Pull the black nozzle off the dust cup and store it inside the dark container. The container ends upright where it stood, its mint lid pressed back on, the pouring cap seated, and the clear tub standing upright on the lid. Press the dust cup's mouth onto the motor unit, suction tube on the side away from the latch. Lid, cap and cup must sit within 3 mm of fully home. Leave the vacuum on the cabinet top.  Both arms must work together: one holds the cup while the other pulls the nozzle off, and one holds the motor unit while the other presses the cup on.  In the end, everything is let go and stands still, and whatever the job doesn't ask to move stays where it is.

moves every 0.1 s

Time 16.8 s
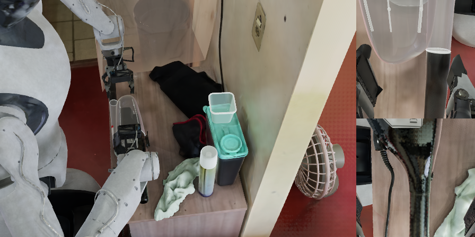C552 R469787433491581558599501514119e441725327 L449796510513585449402504480072e385691563

R495478526 L491493522490501499477
R491480530 L491496519491501499489
R489483533502499500500 L490498519491500500500
R488487536 L489498518489500500500
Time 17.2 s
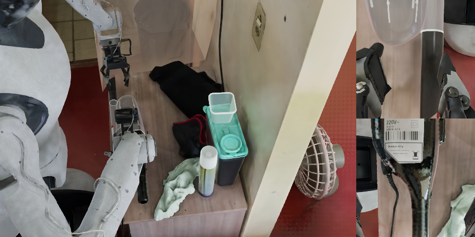C552 R467781442492581558599500513120e444727332 L447793516514577438402503481055e384687564

R487488536503499501500 L489499520490500500500
R488488536503499500500 L489499519490501499500
R489489535 L489498518490501499500
R488489535e504515531 L490499518491500499500
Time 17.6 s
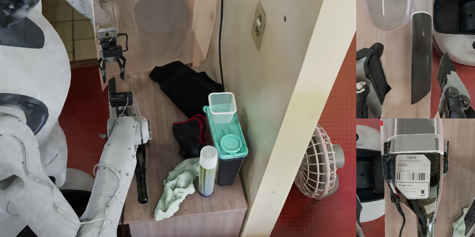C552 R462776456492580560599500514120e448733343 L442792524514565425402500482055e384690563

R489490532502499500500e502513528 L492499516491500499500
R490491528 L493499513492500499500
R492494522 L495499511494500499500
R493495518 L496499509495500499500
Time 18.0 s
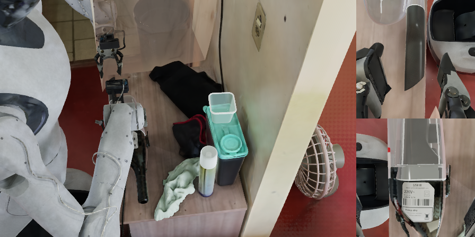C552 R458774466491579561599500514120e449737352 L439791528514556418402499482055e384694563

R496495514 L498499507497500499500
R497496512501500500500 L498500505498500500500
R497497510 L498499504497500500500
R497498508 L498500503
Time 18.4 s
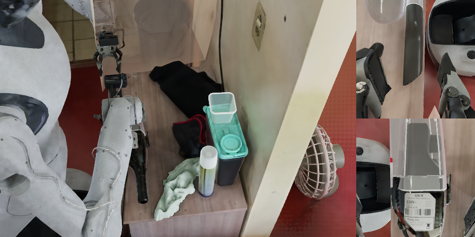C552 R457773470491578562599500514120e450737356 L439790530515553416402499482055e385696562

R498498507 L498500503498501499500
R499498507 L498499503
R498497507e507496504 L499500504498500499500
R498498507e507496504 L499499503
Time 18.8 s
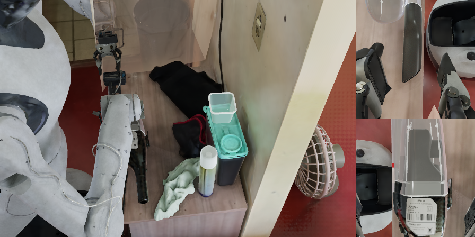C552 R456772472491578562599501514120e451737358 L438790531515550415402499483055e385697562

R499498504
R500499502
hold
hold
R498508513496500499500 L502505497499501500500
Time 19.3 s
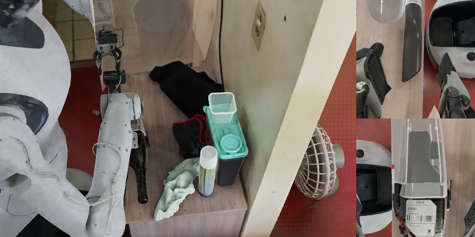C552 R457772473492579561599500514120e452737360 L438790532515550414401499483055e385698562

R496517525491500499500 L504510493
R494513524493499499500 L504509493498500500500
R495513525493499499500 L503509494
R497519527489500498500e511490543 L503511493
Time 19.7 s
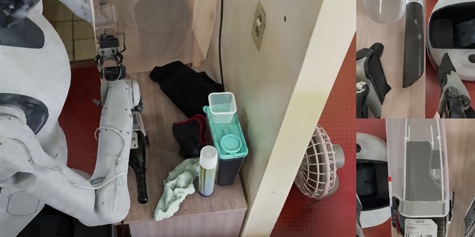C552 R455780482492586550599501513120e454737373 L439794529514548413401499483055e387702560

R495520532488500498500e511486552 L503512491
R497510522493499498500 L501508495
R497515518496500499500 L501507495
R497525519496500499500 L501509494
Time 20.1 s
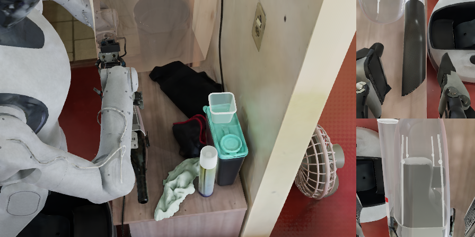C552 R455787491494591541599500513120e456733387 L440797527514548413401499483055e387705559

R496524518496500499500e499493524 L501509493
R494525516e498495519 L501508495
R499529514 L501507496
R499522508 L501505497
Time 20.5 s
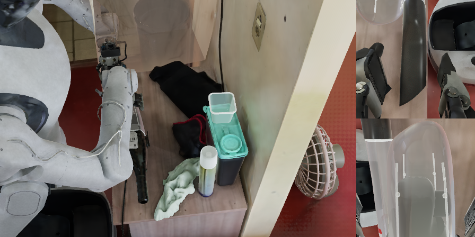C552 R454797497495592539599500513120e454732395 L440800525514548413401499483055e388708558

R497516506 L501503499500501500460
R497515507 L501501500500501500460e505498501
R497511504500500500460 L501500499500500500460e504497502
R497505501500500501460 L500500500500500500471
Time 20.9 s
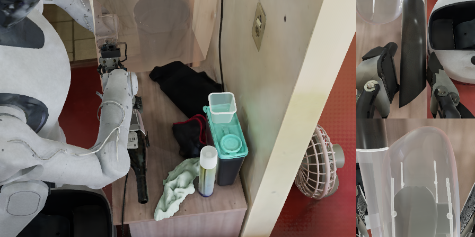C552 R454801498495592539599500513109e453733397 L440801524513548413401499484030e389708558

R498501501500499501460 L501500500500500500471
R497501501500499501460 L501499500500500500471
R497501501500500500460
R497500501
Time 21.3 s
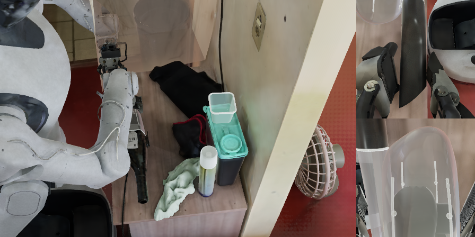C552 R454801499495592539599500513109e453733397 L440801524513548413401499484030e389708558

R497501500
R497501500 L499499506
R497501500 L498499513
R498501500 L498500515
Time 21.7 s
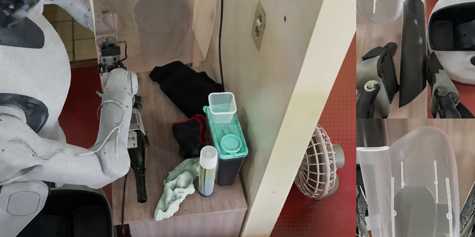C552 R453801499495592540599500513108e453733397 L439800526513546412401499484030e390708558

R498502499 L498502514
R499503497 L498502515
R499504497 L498502515
R499503498 L498501510501499500490
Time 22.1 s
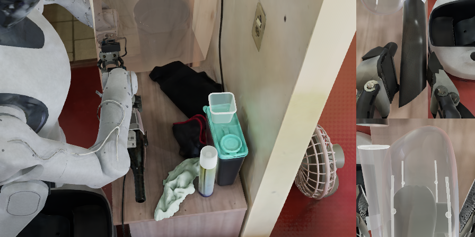C552 R453801499495592540599500513107e453733397 L439800531514548413401499484030e391708558

R499502498 L498501508
R499502498 L511501511499494500490
R499502498 L526502514498490499490
R499502498 L521501510499492499490
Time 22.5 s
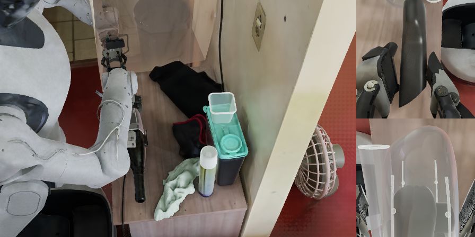C552 R453801499495592540599500513107e453733397 L444800535521546414403499476030e393711557

R499502498499500500515 L524502502499492499490
R499502498499500500515 L530504497498489499490
R499502498499500500513 L535504494497487499490
R501488497 L532507489497487499490e503507495
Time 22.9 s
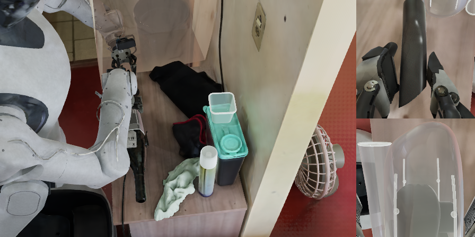C552 R453801498495592538599500513120e453733397 L458800534537542417409500459030e394714554

R502477493 L528510483497488499490e500507495
R504472492 L525511478498489500490
R507469489 L521509481498490500490
R508466487 L516508484498492499490
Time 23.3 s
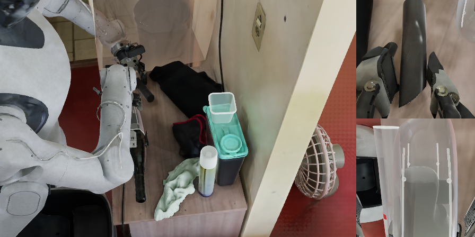C552 R453791493494593538599501513120e456732392 L468804527550539423416500445030e393717552

R510464486 L515510485498492499490
R508476492e517487489 L509507489498495500490
R513480490502500499500e519484486 L502507495499497500490
R520479483 L500510500500497500490
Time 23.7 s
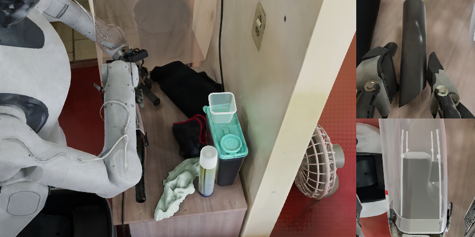C552 R456782489494592539599501513120e462728387 L472806524556537426420499440030e393720550

R525475479501500498500 L499513499500497500490
R517483487 L499509499
R518485487502500498500e516483483 L498505499500499501523
R522484482e518478478 L498503500500500501523
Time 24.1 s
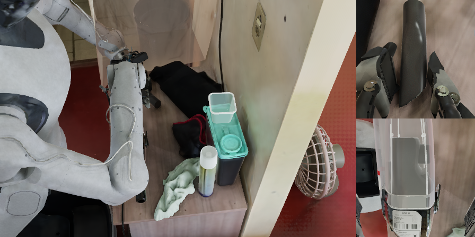C552 R461776483494591540599501514120e466724381 L472808524558536427422499438031e393722549

R532482477501500496500 L498502500500500501520
R521488485 L498502500501500501505
R519487486 L496491502
R522484483501499499500e511481480 L495479506500501500500
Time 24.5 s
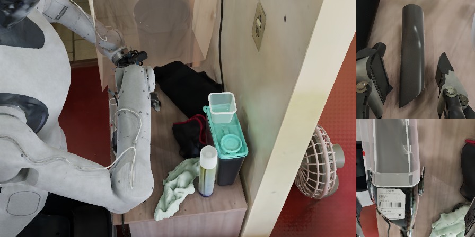C552 R470770475495591541599499515120e470718372 L471806524558537427422499438051e392720550

R530481479502500498500e512476475 L494473508
R522487485501500497500 L496484504
R521488485 L505484496499501499540
R522485482501499498500 L514478490498502499540
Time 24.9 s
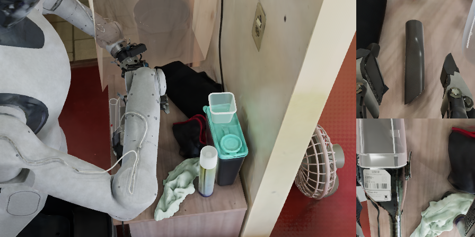C552 R478765468497591542599497515120e473712365 L472798524557536426421499439072e389715554

R530481478502500497500 L520471489498503499540
R520487486e505482484 L514481494499502499535
R519487487e505481486 L517486490499502499523
R522485482 L522487485499502499511
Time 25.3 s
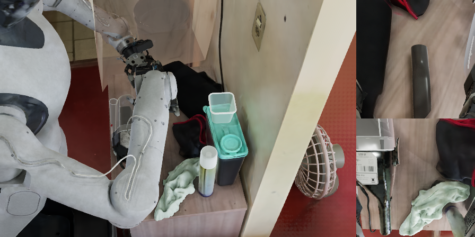C552 R486760461497590543599495516120e474707358 L479791521555534424419498441115e390713555

R528482478501500498500 L530481480498502498500
R521486485 L521486486
R521487485501501498500 L521486486498502498500
R522485483502500498500 L525486484498502499500e517501498
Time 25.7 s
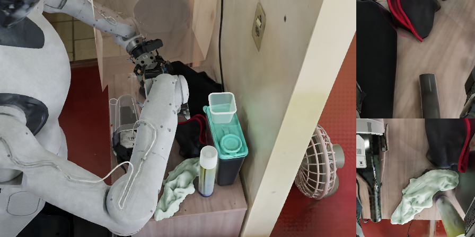C552 R493756454498590544598494517120e474703352 L488785514554531421418498443116e394714554

R528482479502500498500 L530483481498502498500e520501498
R521486485e500485488 L520488486
R522486486501501498500e501485490 L519488485499503499500
R525485483 L523487483499503500500
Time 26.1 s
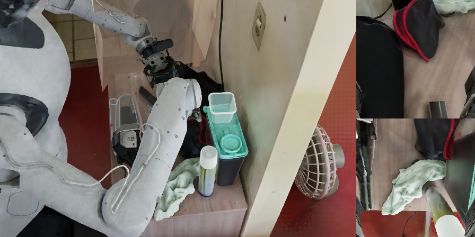C552 R502751448499589546598492517120e473698347 L497779508552529419416498446116e400715553

R530484480501500498500 L529483480498503498500
R522487486 L521487486
R525491492501501498500 L521488487e518498497
R530493495502500498500 L525486485499502499500e522497496
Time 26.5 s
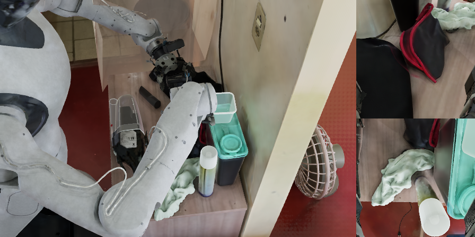C552 R511747442501589546598490517120e473696345 L506774502550526418415498448116e407716551

R536492494502500498500 L529483481498503498500
R525493497 L520488486
R524496502501500498500 L518491487499502500500
R525499506 L519491486
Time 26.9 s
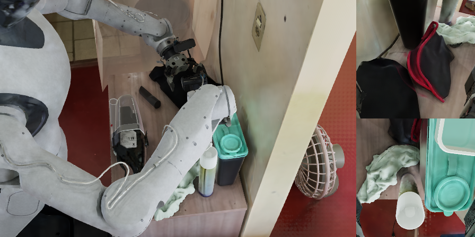C552 R522747440502588548598489517120e474695348 L515769496548524416413498450116e415717548

R529501507501500498500 L523488482499502499500e524496492
R529501508 L523488483498502498500e525494492
R525504507 L520495481
R521506507502500499500 L516501478499502499500
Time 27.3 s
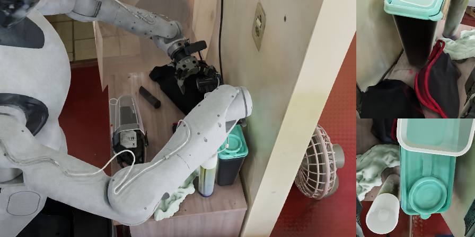C552 R533749442503587548598487517120e477695355 L523765488547521414412499452116e423716544

R511503506 L508503486
R509504505e503494508 L507503488
R510505505e504493510 L507503489500501500500e514496493
R513505503499499498500 L507503485e516496492
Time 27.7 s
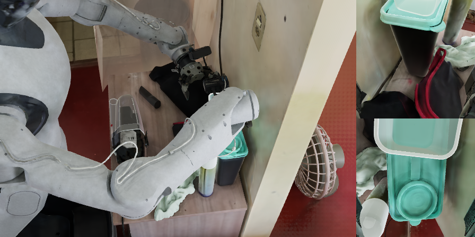C552 R537751443503587550598487517120e478694358 L526766484546519413412498453116e427717541

R508501503 L505503492
R503502504 L504503493500501500500
R501504503 L504503494
R501505503 L502504492
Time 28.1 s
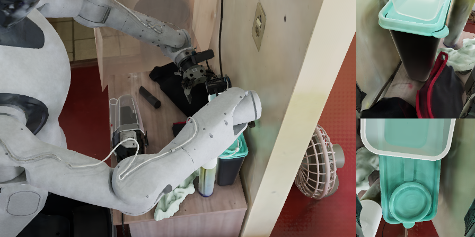C552 R539753443504587549597485517120e478695360 L528767480545519413411498454116e431716538

R500506502e501494500 L502503494
R500505502e501492500 L502503494500501500500e509495496
R502503500 L503504494e510494496
R503502501501500499500 L502504494
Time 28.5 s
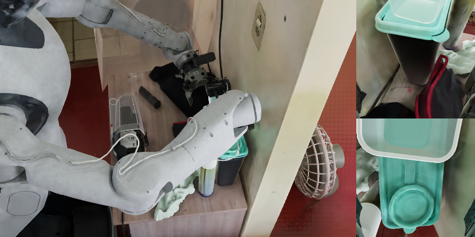C552 R539755444504587550597486518120e478693360 L529767478544518412411498455116e433716537

R502501502 L501503496
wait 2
R500499502
R500499502
hold
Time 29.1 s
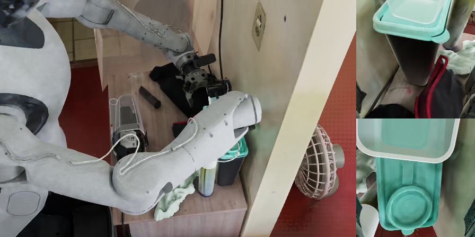C552 R539756444504586550597485518120e478694361 L529768477544519412411498455116e434716536

hold
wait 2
R500504502 L502503497501500502500
R499508503 L503507494502501504500
R498511504 L503508491502501504500
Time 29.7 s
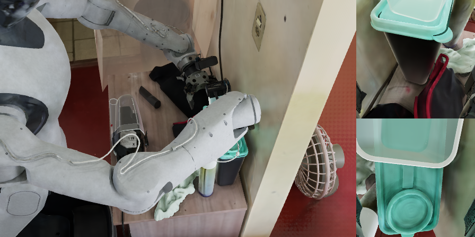C552 R539757445504586550597485518120e478695361 L530770476543522412411496455116e435716534

R499511504 L503509491503500504500
R499518505e501501505 L506513484503500506500
R498524506499501500500e501502507 L510515476503501507500e519498479
R498525504 L512512471502501505500e521499474
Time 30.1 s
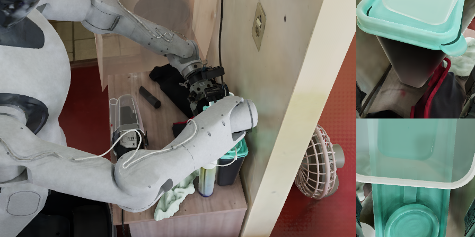C552 R539764447505586550597485517120e478696364 L533776469541529413411491455116e440716529

R499520505 L512511473
R499517503 L510508479
R499513502 L507506483
R499507501500500500460 L503502494500500500460
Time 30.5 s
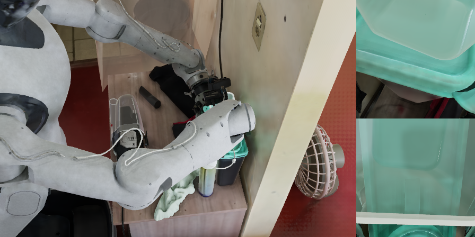C552 R539770448505586550597485517115e478698366 L536778461540530414411490455110e444717520

R499503500500500500460e502493500 L499499500500501500460
R500501499500500500460e502491500 L496503504500501500460
R501502497499500499460 L495507502501501501460
R502499497499500499460 L494509502501500502460
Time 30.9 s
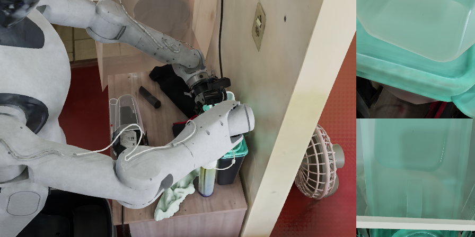C552 R538770449504586551597485517110e479696366 L536778461540530413411491456091e445717520

R501497496 L493511502502500502460
R501495496 L492512502
R502492496 L493512503502501502490e501498501
R503489498e503486498 L494512504502501502490e502497500
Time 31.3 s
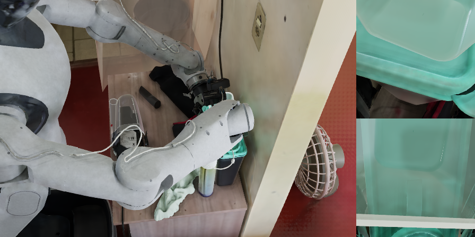C552 R537769448504587550597485518110e479696365 L535778460540528413411490456090e444717520

R504487498e503484499 L494513505504501502490
R506485498 L497509505503500501490
R506486498 L499506505
R504488498 L501502504502500500527
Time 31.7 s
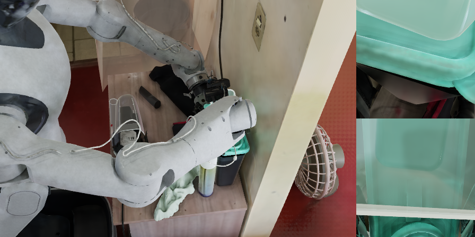C552 R539765448504587550597485518110e479692365 L535779460540529413411490456091e445716520

R504488499 L503498503501500500527
R503486499 L499495508500500500524
R503485498 L495491512500500499507
R503485496 L491488521
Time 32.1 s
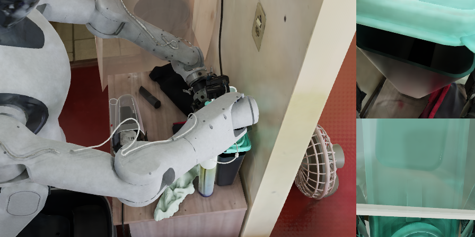C552 R539761447504587550597485518110e479689364 L534777464540530413411491456116e444714524

R503487495e501485496 L490486524
R502489496e501485497 L491487522e492486525
R503493496 L494491513e497488515
R502495497 L494494509
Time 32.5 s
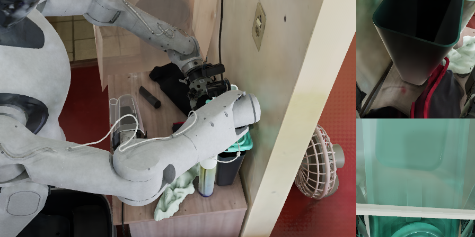C552 R540758446504587550597485518110e480686363 L532773471540530413411491456116e441710533

R501496497 L494494509
R501496497 L495494511
R502496497 L496495509
R501496498 L496495506
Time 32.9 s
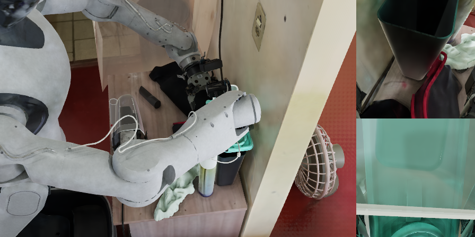C552 R540757445505586550597485518110e480685362 L530771475540530414411491455116e439709536

R501497498e500490500 L496495505
R501497498e501489501 L497496505
R502497498 L497496505e501492505
R501496500 L497496505e501491505
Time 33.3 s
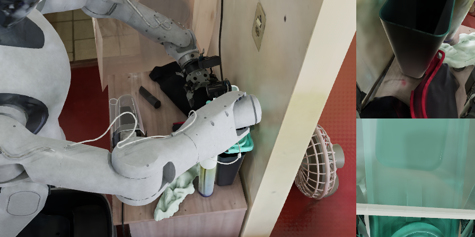C552 R540756444505587550597485518110e480683362 L529769476540530413411491455116e438707538

R501497500 L498498504
R501498500 L499499501
hold
hold
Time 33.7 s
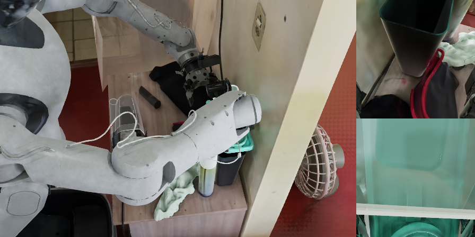C552 R540756444505587550597485518110e480683362 L529769477540530413411491456116e438706539

hold
hold
hold
hold
hold
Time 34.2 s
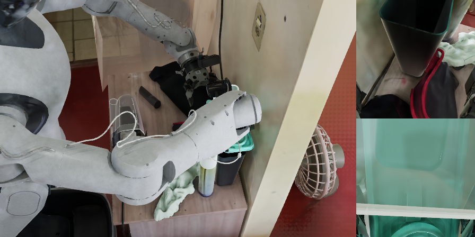C552 R540756444505586550597484518110e480682362 L529769477540530413411491456116e438705540

R500499493500502500490 L492497513501499500460
R500498485500504500490 L484495526501498501460
R501498486 L488497523501498501460
R501498488499502500490 L484503518502498500466
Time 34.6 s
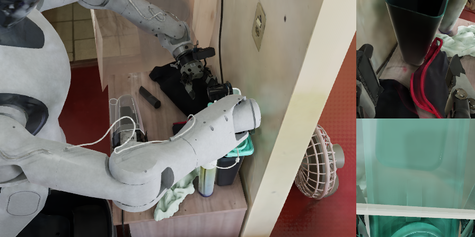C552 R540755440507586550598485514110e479682358 L524767485542531415412491453069e433703546

R500498489500502500490 L477506517502499500478
R501498486500503500490 L471511525502498501489
R501499489 L481508516
R501499490500502500490 L479508515501499501500
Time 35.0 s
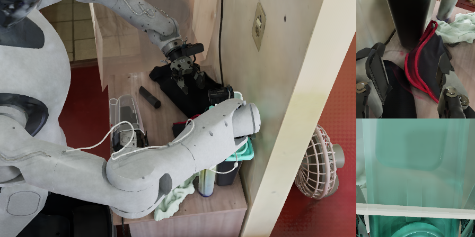C552 R540755436508586550598485511110e478681354 L516770492544533417413492451052e425701552

R500499489500503500490 L475508518502499500500
R501498485499504500490e497492489 L470511524503498501500
R500498490e498492493 L480508515
R501498490500502500490 L481507514501498501500
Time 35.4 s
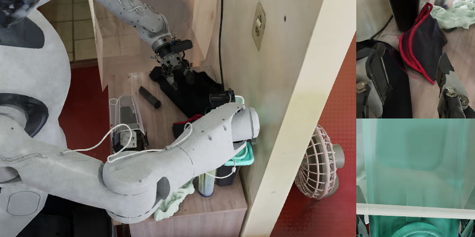C552 R540754432510587549599485507110e477679351 L508773500546535418414493449052e419699556

R500498489500502500490 L476508518
R501499485500503500490 L470511525502498501500
R501499490 L480508516
R500499490500502500490 L480507515502499501500
